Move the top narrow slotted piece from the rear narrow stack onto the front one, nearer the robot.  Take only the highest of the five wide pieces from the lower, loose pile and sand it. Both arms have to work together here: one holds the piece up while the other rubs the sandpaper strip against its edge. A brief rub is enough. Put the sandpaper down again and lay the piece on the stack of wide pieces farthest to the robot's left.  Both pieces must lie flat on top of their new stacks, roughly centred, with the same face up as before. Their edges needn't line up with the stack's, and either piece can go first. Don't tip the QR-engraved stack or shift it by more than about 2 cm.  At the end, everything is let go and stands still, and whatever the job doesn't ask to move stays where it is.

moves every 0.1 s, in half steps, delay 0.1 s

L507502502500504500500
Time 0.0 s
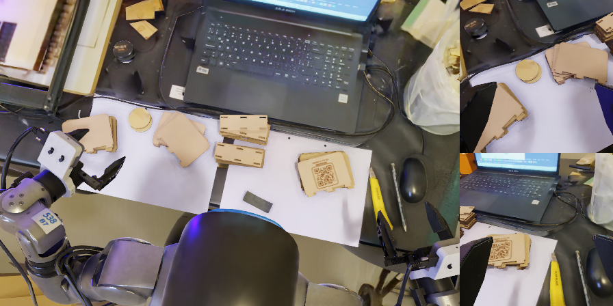C580 R578653257479526594598508520082e551662196 L448657285547557568582499443082e434657225

L516502504499506502500
L524504506497510503495
L531506507497514505495
L535506508498516507500e487486507
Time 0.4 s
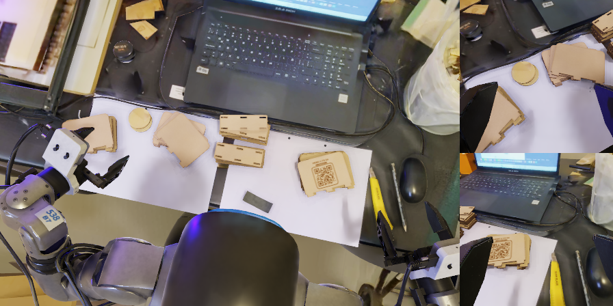C580 R578653257479526594598508520082e551662196 L451657285549558565580498441079e433657227

L534506506498516507500e487484507
L538506505497518505495
L537506507497516503495
L537506507497516505500
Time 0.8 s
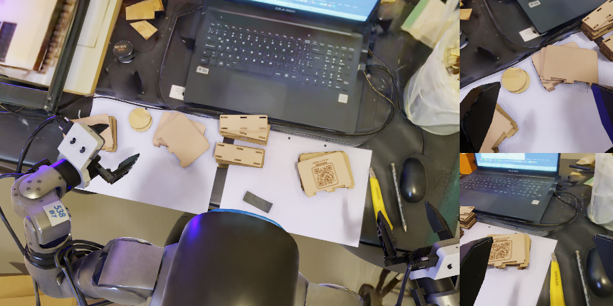C580 R578653257479526594598508520082e551662196 L456658287553560560575500434075e432655229

L534506506497516505500
L534508506497516505500
L528506505497512505500
L530506505497512505494
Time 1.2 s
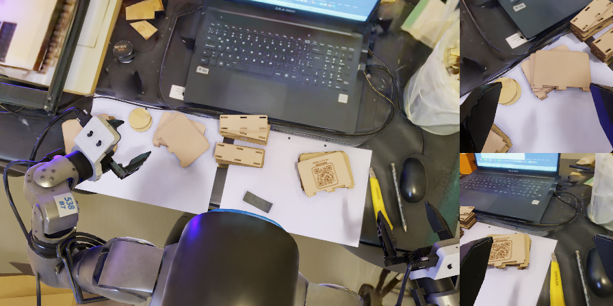C580 R578653257479526594598508520082e551662196 L462659288557562554569500428073e431654233

L532508504497514505494e490484519
L534508506498516507500e489480523
L536506505497518505500
L535504510497516503500
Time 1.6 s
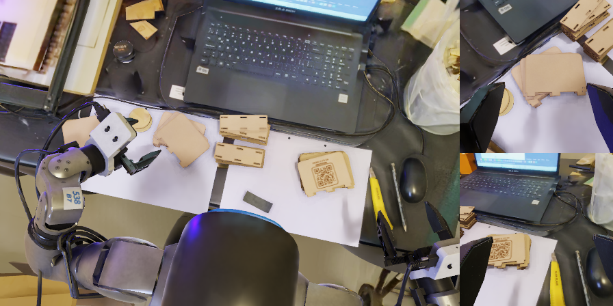C580 R578653257479526594598508520082e551662196 L467661289559565549563501422068e430652237

L529506507497512503500
L528508505495512503494
L528510505495512505494
L531508507497514505500e495480528
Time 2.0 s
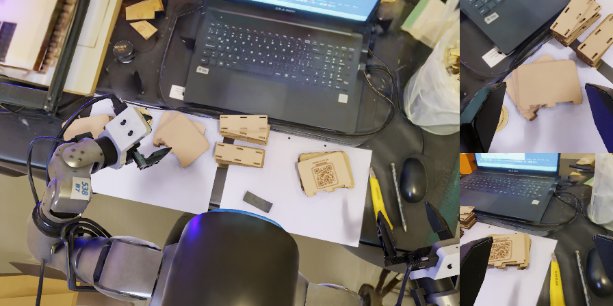C580 R578653257479526594598508520082e551662196 L472661291561566544557501418066e430651242

L531510507497514505500e494478526
L535506508497516503500
L533504508499514502500
L531506507497512505495
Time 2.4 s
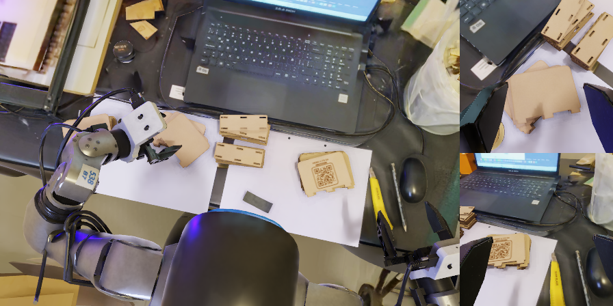C580 R578653257479526594598508520082e551662196 L478663292562569536549501413063e430648248

L529508507497512505495
L529510507498514507500e501476529
L529512507498514507500e501474527
L533508508497514505500
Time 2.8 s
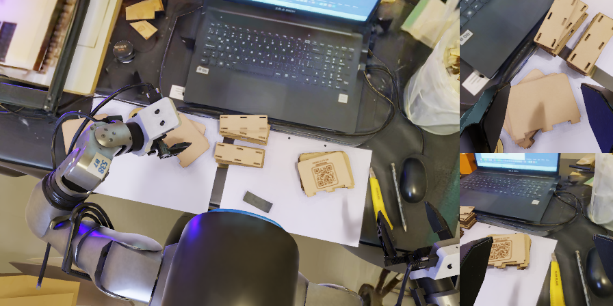C580 R578653257479526594598508520082e551662196 L483665293562572531542502409058e431647253

L533506508499512502500
L529510507497512505495
L529510507499512504495
L532510511499514504500
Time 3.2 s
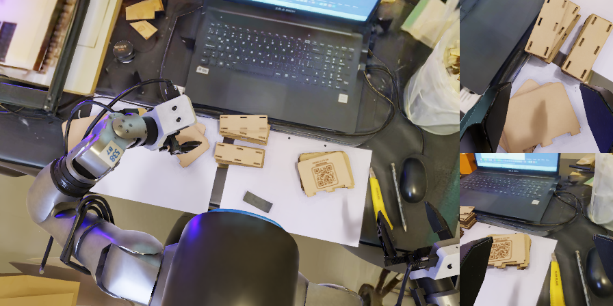C580 R578653257479526594598508520082e551662196 L489666294563574524535501406055e433644259

L532510513501512506500
L530510513501512506500
L530510511500512506500e518488531
L528510514500512506495
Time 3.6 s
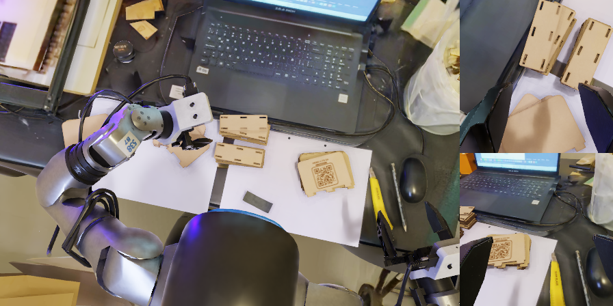C580 R578653257479526594598508520082e551662196 L494668295562576519528501404054e436644264

L532508511499514504495
L532510511501512504500
L530508513503512503500
L528504514503510503500
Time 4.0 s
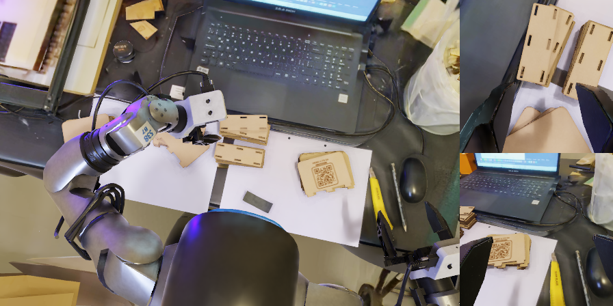C580 R578653257479526594598508520082e551662196 L499671297560579512520500402050e440642269

L526502512503510503500
L524500513503508503500
L517496510502506501500
L515494511504506501500
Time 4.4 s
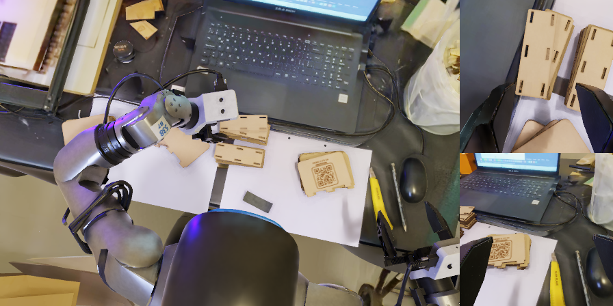C580 R578653257479526594598508520082e551662196 L503673297558581508514500401050e444642272

L517494512504506499500
L520494514504506499500
L519492512504506499500
L517492512506506500500
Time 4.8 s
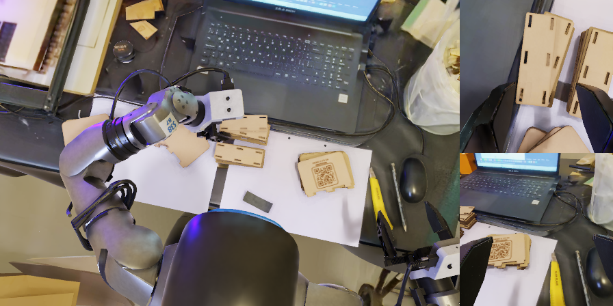C580 R578653257479526594598508520082e551662196 L505675298557582506511499401050e446642274

L517490512506506499500
L516490513506504499500
L515490511506504499500
L515488511506504499500
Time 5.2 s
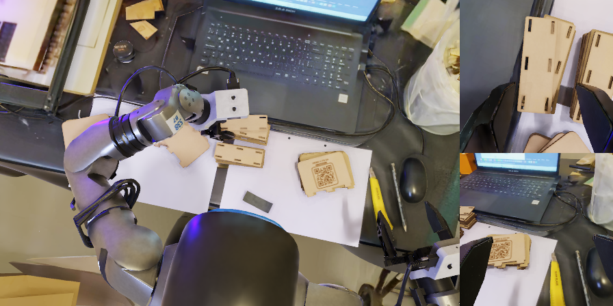C580 R578653257479526594598508520082e551662196 L507676298556583504509499400050e448641275

L515488511506504499500
L515488511506504499500
L515488511503504497500
L511486512505504497500
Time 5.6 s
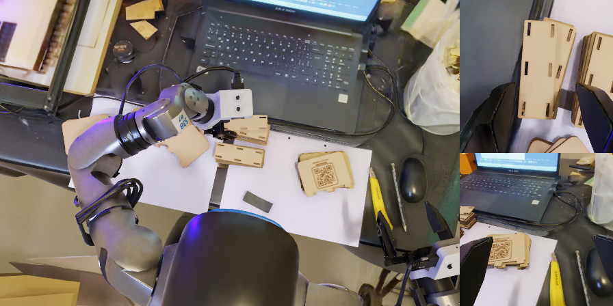C580 R578653257479526594598508520082e551662196 L508676299555583503507499400050e449641276

L511486512505504497495
L513486509506504499495
L515486511506504499500
L515486511505504497500
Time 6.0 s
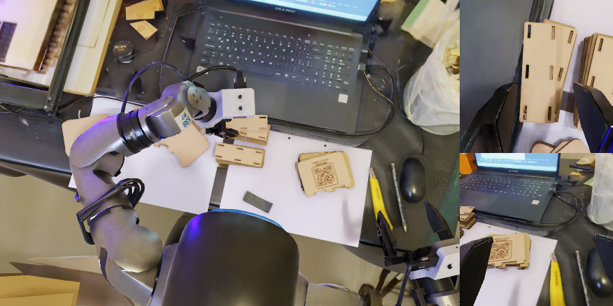C580 R578653257479526594598508520082e551662196 L509677299555584502505499400046e450641277

L513488511505504497500
L516486513505504497500
L515484511505504497500
L511484510505502497500
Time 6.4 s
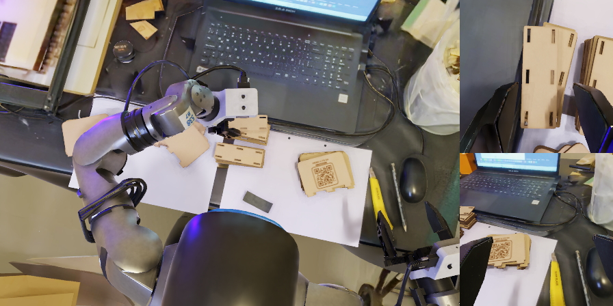C580 R578653257479526594598508520082e551662196 L510677299554584500503498400045e451641277

L508484508505500497500
L508482508507500496500
L508482508505502497500
L508482508505502497500
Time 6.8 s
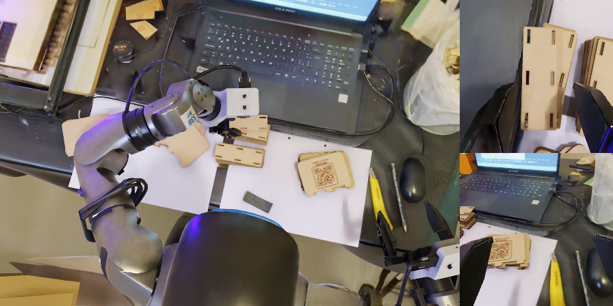C580 R578653257479526594598508520082e551662196 L511677299554584500503498400045e452641278

L508482508505502497500
L508484508507500496500
L508482508507500496500
L508482508507502496500
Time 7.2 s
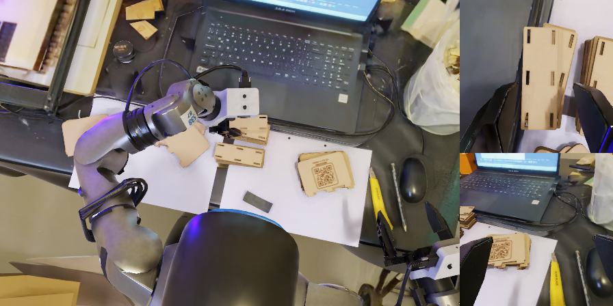C580 R578653257479526594598508520082e551662196 L510677299554584500503498400045e452641278

L508482508505502495500
L508482508505502495500
L509482510505500497500
L507484511505500497500
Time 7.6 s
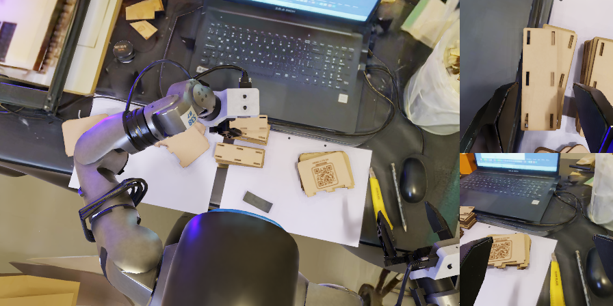C580 R578653257479526594598508520082e551662196 L511677299554584500503498400045e452641278

L506484509505500497500
L506484509507500496500
L506484509507500496500
L508482508505502497500
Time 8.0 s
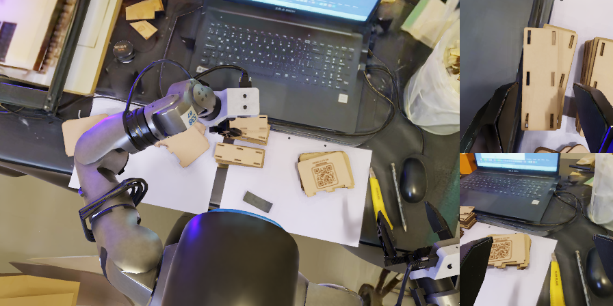C580 R578653257479526594598508520082e551662196 L511677299554584500503498400045e452641278

L506482509505502497500
L506482509505500497500
L506484509505500497500
L506482509507500496500
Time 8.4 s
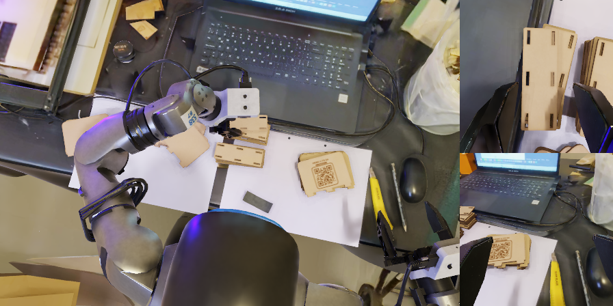C580 R578653257479526594598508520082e551662196 L511677299554584500503498400045e452641278

L508482508505502495500
L508482508505502495500
L508484508505500495500
L506484509505500497500
L506484509505500497500
L506482509505500497500
L507482511507500496500
L506482509507500496500
L508482508505502497500
L508482508505502497500
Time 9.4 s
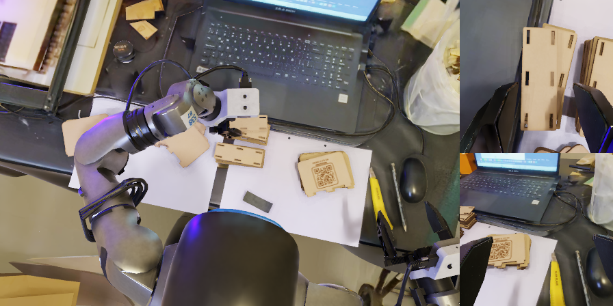C580 R578653257479526594598508520082e551662196 L511677299554584500503498400045e452641278

L506482509505500497500
L506484509505500497500
L506482509507500496500
L508482508505500495500
L508482508505502495500
L508482508505502495500
L508484508505500497500
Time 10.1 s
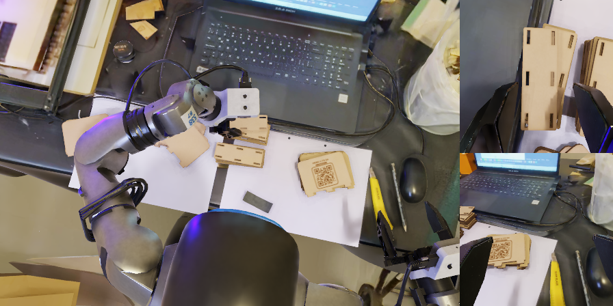C580 R578653257479526594598508520082e551662196 L511677299554584500503498400045e452641278

L506484509505500497500
L506484509505500497500
L506482509505500497500
L506484509507500496500
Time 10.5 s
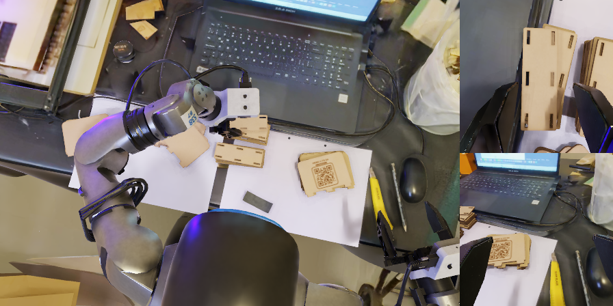C580 R578653257479526594598508520082e551662196 L511677299554584500503498400045e452641278

L506484509505500497500
L508482508505502495500
L508482508505502495500
L509482510507500496500
L506482509507500496500
L506482509505500497500
L508482508505502495500
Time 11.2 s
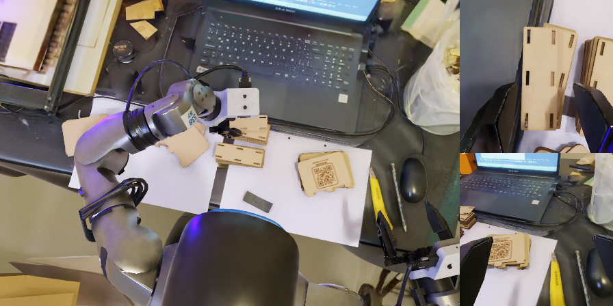C580 R578653257479526594598508520082e551662196 L511677299554584500503498400045e452641278

L508482508505502495500
L507482511507500496500
L506482509507500496500
L506482509505500497500
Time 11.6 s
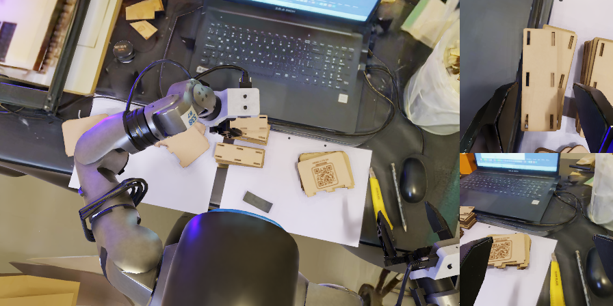C580 R578653257479526594598508520082e551662196 L511677299554584500503498400045e452641278

L506482509505502497500
L506482509505500497500
L507482511507500496500
L507482511507500496500
L506482509505500497500
L506482509505500497500
L506482509505500497500
L508482508507502494500
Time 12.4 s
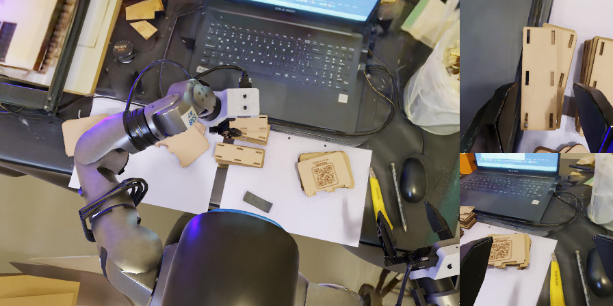C580 R578653257479526594598508520082e551662196 L511677299554584500503498400045e452641278

L508482508507502494500
L508484506505502497500
L505488505
L505488505
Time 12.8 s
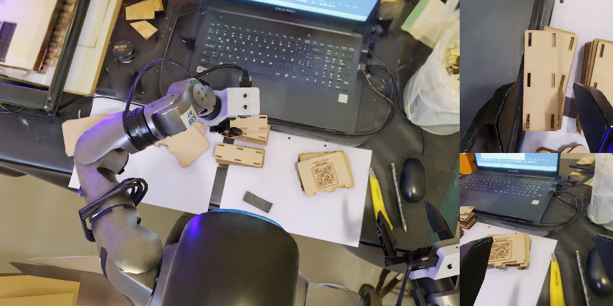C580 R578653257479526594598508520082e551662196 L511677300555584501503499400045e452641278

L505490505
L505490505
L505490505
L505490505
L505490505
L503492503
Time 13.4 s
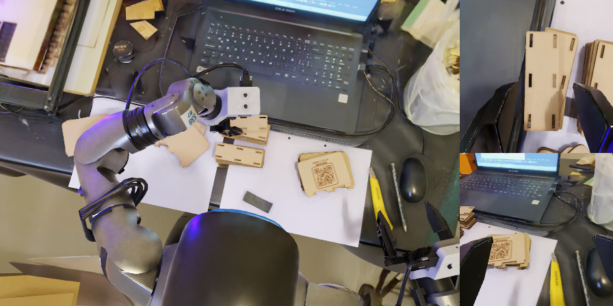C580 R578653257479526594598508520082e551662196 L511676300555584501503500400045e452640278

L503494503
L502494501
L502494501
L502496501
L502496501
L502496501
L502496501
L502496501
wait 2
L504502501
L504506501
L506510500504500499500
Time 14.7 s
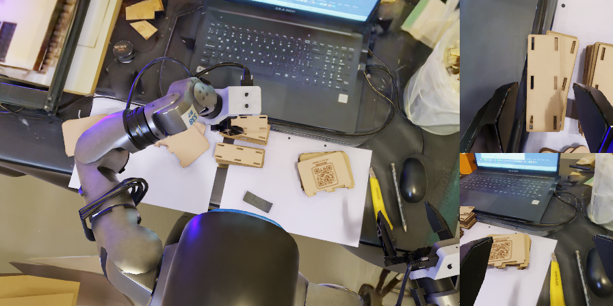C580 R578653257479526594598508520082e551662196 L512675300555584502502501400045e452640278

L502514501
L502512500
L502510500
L501512498
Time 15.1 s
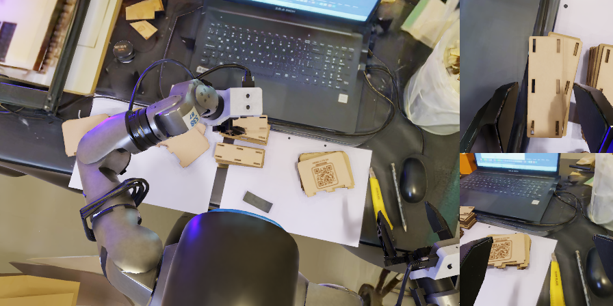C580 R578653257479526594598508520082e551662196 L512677300555583503502502400045e453641278

L500514498
L498514499
L498512500
L498512500
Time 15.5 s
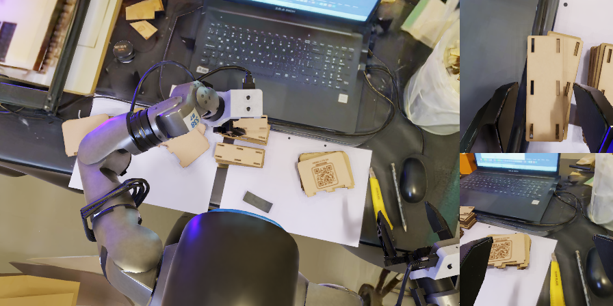C580 R578653257479526594598508520082e551662196 L513678300556583503502502400045e453642278

L498514500
L498512499
L500512498
L500510498
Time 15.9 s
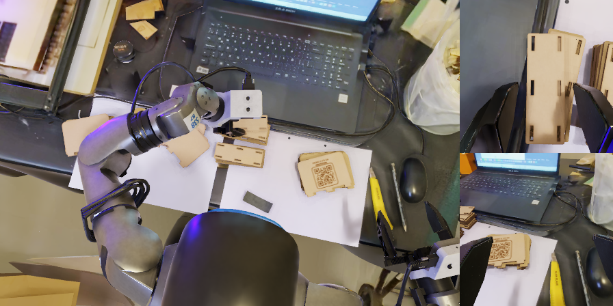C580 R578653257479526594598508520082e551662196 L513679300556583503502503400045e453643277

L498512499
L498512499
L498512499
L498510500
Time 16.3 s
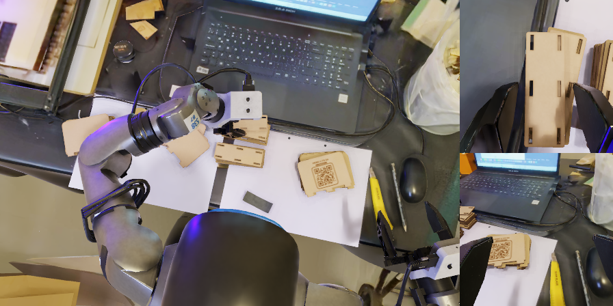C580 R578653257479526594598508520082e551662196 L513681300556583503502502400045e453643277

L498508499
L498506499
L498506499
L498504499
L500504498
L498504499
L498504499
L498504499
L498504499
L498504499
L498504499
L498504499
L498504499
L498504499
hold
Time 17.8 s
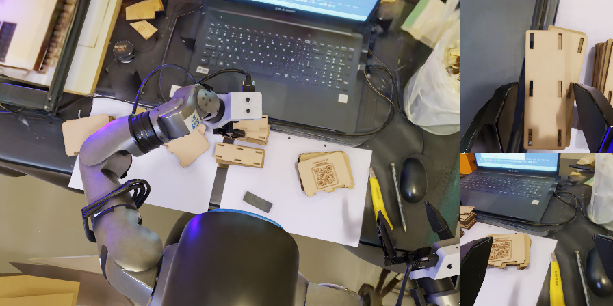C580 R578653257479526594598508520082e551662196 L513681300556583503502502400045e453644277

hold
hold
hold
L500500500500502500474
L500500500500502500474
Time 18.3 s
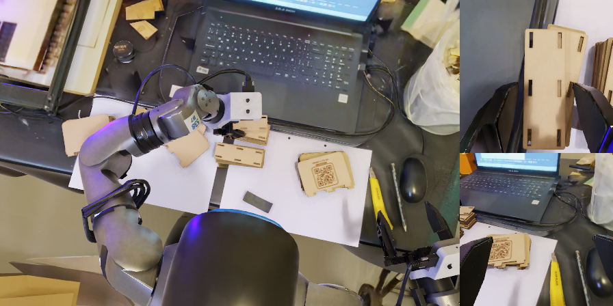C580 R578653257479526594598508520082e551662196 L513682300555583503502502400040e453644277

L500500500500502500484
L499500502500500500486
L499500502500500500486
L500498502500500500486
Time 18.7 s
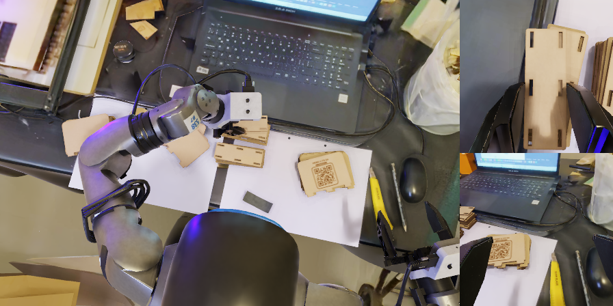C580 R578653257479526594598508520082e551662196 L513682300556583503501502400033e452644277

L499490502
L499482502
L499478490500502500490
L500476477500508500490
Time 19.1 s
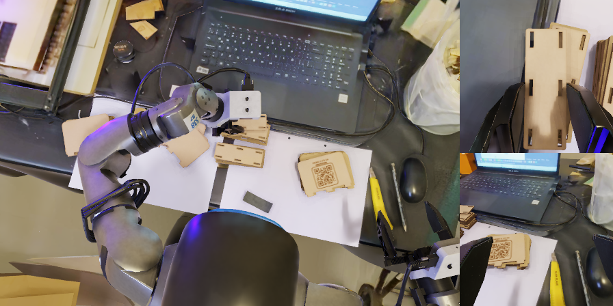C580 R578653257479526594598508520082e551662196 L512681301555584503502502400033e452643277

L500476469500510498490
L500482477500508498490
L500488475500508498490
L499496471498510500490
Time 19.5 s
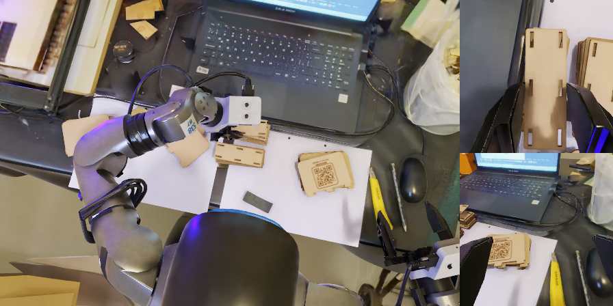C580 R578653257479526594598508520082e551662196 L512678297555584501498502400033e451642277

L498498468498510500490
L498498468498510500490
L497498470498510500490
L498496474498510500490
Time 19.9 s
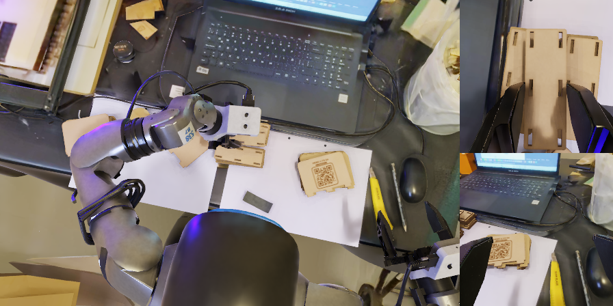C580 R578653257479526594598508520082e551662196 L511678291554584497492501400033e450642276

L498498476498508499490
L499500478498506499490
L499502482498506499490
L500502485
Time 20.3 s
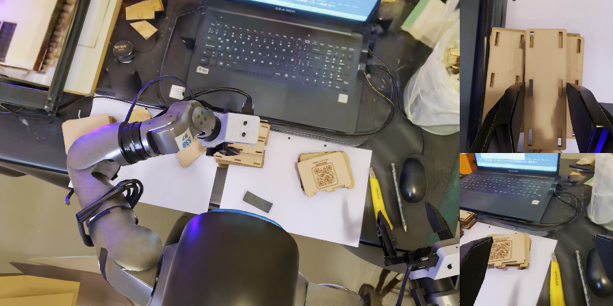C580 R578653257479526594598508520082e551662196 L511678288554584494488500401033e449642275

L500506485498504500490
L500506485
L501506487500504500490
L499508486498506500490
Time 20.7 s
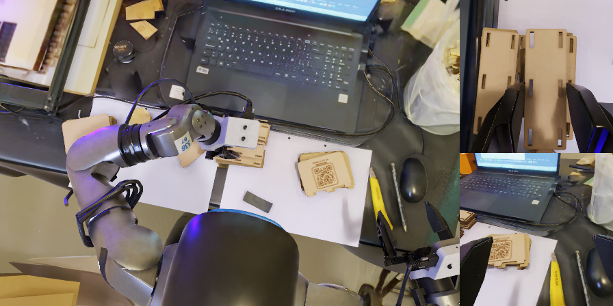C580 R578653257479526594598508520082e551662196 L510679286554584492486500401033e448643275

L499506488
L501506489
L501504489
L501504489500504500490
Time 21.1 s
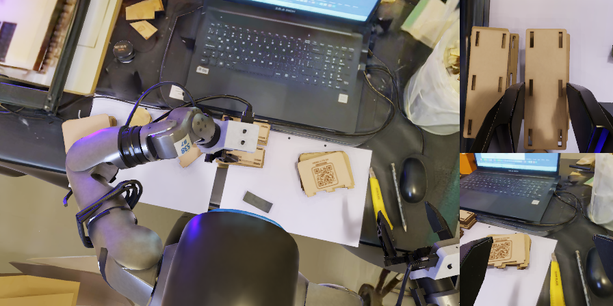C580 R578653257479526594598508520082e551662196 L510680284553584491485499401033e448643275

L500506492
L501508496
L501508498
L502508500
